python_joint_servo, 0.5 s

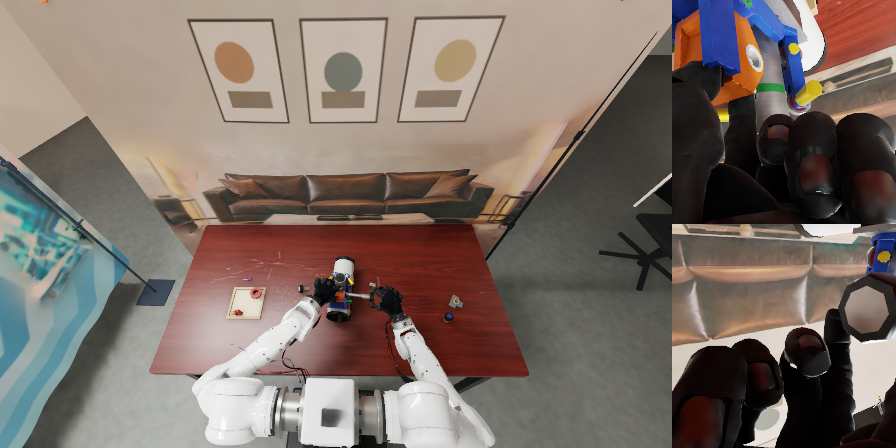R joints -98 -53 65 -94 -59 -1 -44, 443 -145 174, 38 73 -57, -87 6 -50, 34, tips -56 -132 168, -28 -171 163, -30 -151 102, -14 -149 95, -2 -130 70. L joints 78 -55 -45 -118 69 20 -22, 440 6 196, 16 -52 -84, 97 -9 24, 14, tips -18 143 197, -6 156 185, -1 133 118, 2 131 100, 14 126 83. Camera -71 -30 1282, 63 4 -77, 4 -100 -2
right.servo_j([-1.718, -0.926, 1.140, -1.642, -1.036, -0.021, -0.768])
right.gripper.move(0.034)
right.move_thumb(-0.056, -0.132, 0.168)
right.move_index(-0.028, -0.171, 0.163)
right.move_middle(-0.030, -0.151, 0.102)
right.move_ring(-0.014, -0.149, 0.095)
right.move_little(-0.002, -0.130, 0.070)
left.servo_j([1.354, -0.953, -0.789, -2.054, 1.200, 0.356, -0.376])
left.gripper.move(0.014)
left.move_thumb(-0.018, 0.143, 0.197)
left.move_index(-0.006, 0.156, 0.185)
left.move_middle(-0.001, 0.133, 0.118)
left.move_ring(0.002, 0.131, 0.100)
left.move_little(0.014, 0.126, 0.083)

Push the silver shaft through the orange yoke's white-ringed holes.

right.servo_j([-1.699, -0.960, 1.112, -1.647, -1.060, 0.007, -0.746])
right.gripper.move(0.025)
right.move_little(-0.003, -0.130, 0.070)
left.gripper.move(0.007)
